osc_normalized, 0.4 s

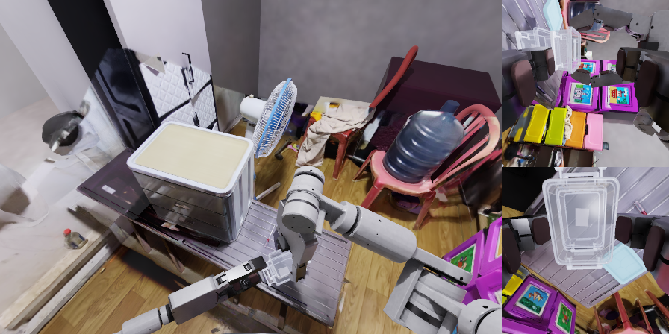R 403 -129 100, 0 0 -100, 95 32 0, 81. L 355 -30 138, 44 -89 -12, 3 -12 99, 101. Base. Camera 62 1 942, 69 0 -73, -1 -100 0

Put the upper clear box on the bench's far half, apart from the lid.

[0.105, -0.224, -0.043, 0.002, 0.011, 0.273, 0.39, 0.000, 0.000, 0.000, 0.000, 0.000, 0.000, -0.99, 0.000, 0.000, 0.000]
